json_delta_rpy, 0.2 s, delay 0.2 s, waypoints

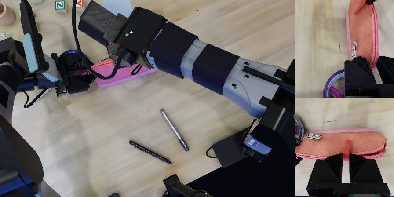R 352 -48 116, 27 -2 -96, -16 -99 -2, 14. L 361 58 62, -16 -87 -46, -99 17 2, 24. Camera 149 -2 764, 11 -5 -99, -43 -90 0

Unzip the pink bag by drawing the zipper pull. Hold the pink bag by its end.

{"right": {"position": {"x": 3.3, "y": 34.7, "z": 6.3}, "rotation": {"roll": -1.1, "pitch": 0.4, "yaw": 1.4}, "grip": 0.08}, "left": {"rotation": {"roll": -0.1, "pitch": -0.4, "yaw": 0.1}, "grip": 0.00}}
